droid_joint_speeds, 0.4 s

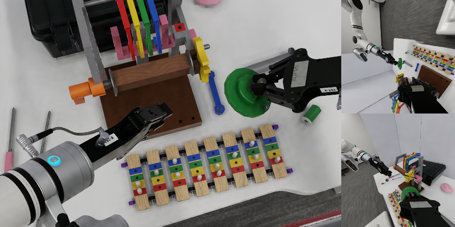R joints -1 99 -93 -94 88 67 -59, 323 -124 226, 34 75 -57, 85 -51 -17, 11. L joints -8 -86 123 111 104 33 -41, 306 32 251, 39 -77 -51, -12 50 -86, 21. Camera 110 69 822, 32 -9 -94, -27 -96 0

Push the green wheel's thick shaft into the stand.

[-0.04, 0.02, 0.04, 0.06, 0.17, 0.08, -0.16, 1.00, -0.13, -0.09, 0.08, -0.08, -0.01, 0.02, 0.11, 0.67]
